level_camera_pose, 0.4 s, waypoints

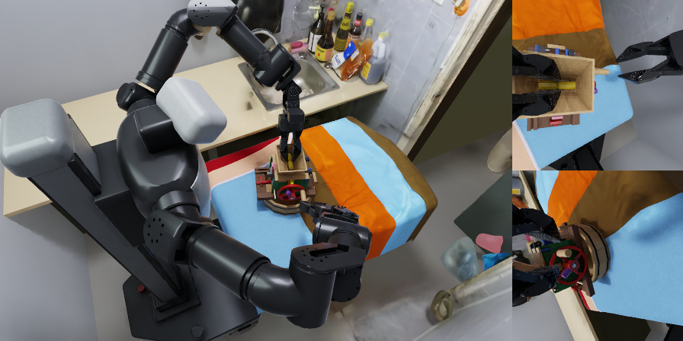R 177 953 527, -25 68 69, -95 -29 -6, 39. L 119 912 686, 3 87 -49, -100 0 -6, 15. Camera 1146, 0 82 57, 100 0 0
R544738382475568569405471494039 L530728421503587451400500494015

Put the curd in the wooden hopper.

R544738382475568569405471494040 L530728421503587451400500493027
